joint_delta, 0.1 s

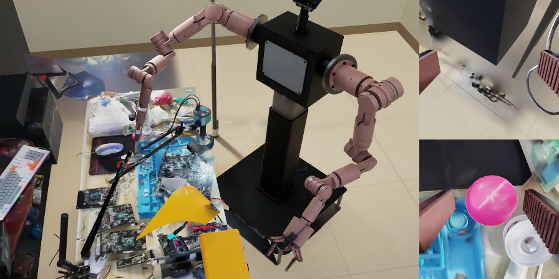R joints -57 54 74 -77 35 92 60, 563 -463 37, 21 -16 -96, -64 -77 -1, 64. L joints -82 -99 94 -98 18 42 -25, 583 442 -7, 75 0 -67, 1 -100 1, 81. Torso joints 108. Base. Camera 1385 921 1512, -50 -52 -69, -73 69 0

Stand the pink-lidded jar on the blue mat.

R496504499512499490493468 B500500500
